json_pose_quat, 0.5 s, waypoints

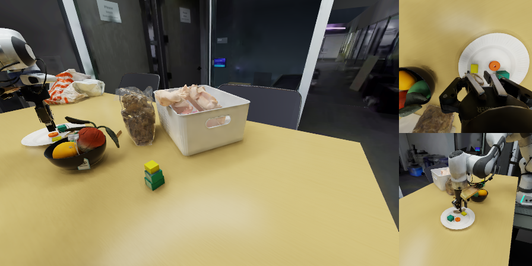R 429 480 60, -5 -14 -99, 43 89 -15, 47. Camera 153 -347 341, 79 40 -46, 44 -90 -2
{"arm": {"position": [0.429, 0.480, 0.060], "rotation": [0.009, -0.219, -0.973, 0.073], "gripper": 0.047}}

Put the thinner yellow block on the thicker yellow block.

{"arm": {"position": [0.426, 0.474, 0.020], "rotation": [0.009, -0.224, -0.972, 0.072]}}
